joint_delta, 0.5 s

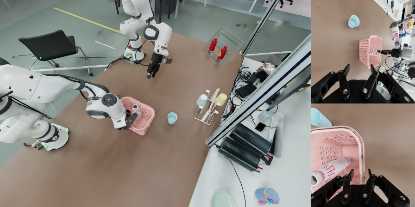R joints 9 5 26 -135 5 143 31, 412 -215 156, 0 10 -100, 0 -100 -10, 54. L joints -22 -7 -13 -135 -54 139 4, 410 132 291, 0 -63 -78, 1 -78 63, 74. Camera 785 -458 1060, -26 46 -85, 87 50 0

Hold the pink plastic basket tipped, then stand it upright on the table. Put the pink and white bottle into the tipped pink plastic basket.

R494406493533543377469502 L500500500500500500500499
